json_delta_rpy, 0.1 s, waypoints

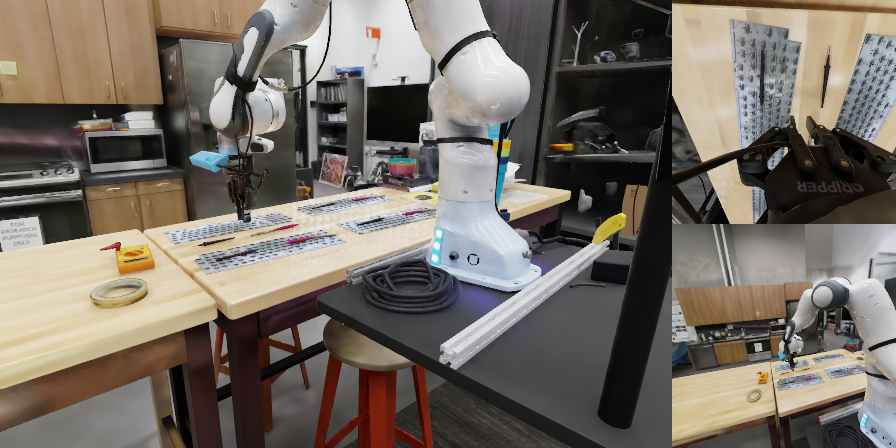R 489 231 78, 1 -3 -100, 100 -5 1, 26. Camera -413 720 358, 71 -64 -29, -67 -74 -1

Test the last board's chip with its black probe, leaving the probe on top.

{"arm": {"position": {"x": 60.0, "y": 60.5, "z": -16.7}, "rotation": {"roll": 0.3, "pitch": 0.8, "yaw": -0.1}}}
